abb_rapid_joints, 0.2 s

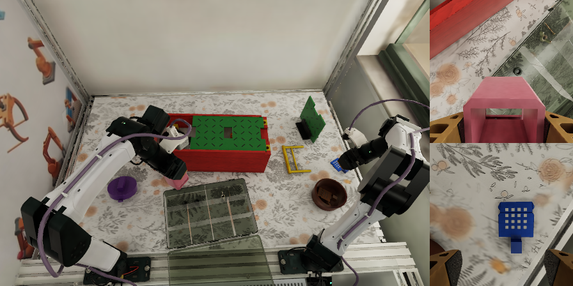R joints -39 111 87 -63 -17 -65, 320 -506 81, 22 19 -96, 46 -89 -7, 66. L joints -28 89 84 -74 15 9, 253 120 184, 4 -34 -94, -61 -75 25, 54. Camera -102 16 879, 54 -3 -84, -5 -100 1
T_ROB_R: MoveAbsJ [-39.3,111.1,87.2,-63.1,-17.1,-65.4], vmax, fine, tool0;
T_ROB_R: g_MoveTo 66.5;
T_ROB_L: MoveAbsJ [-27.6,88.7,83.9,-73.7,15.2,8.8], vmax, fine, tool0;
T_ROB_L: g_MoveTo 53.9;

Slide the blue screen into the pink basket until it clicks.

T_ROB_R: MoveAbsJ [-38.6,112.3,86.2,-57.7,-16.8,-66.6], vmax, fine, tool0;
T_ROB_R: g_MoveTo 67.7;
T_ROB_L: MoveAbsJ [-27.9,88.8,84.5,-74.0,15.0,8.8], vmax, fine, tool0;
T_ROB_L: g_MoveTo 12.8;
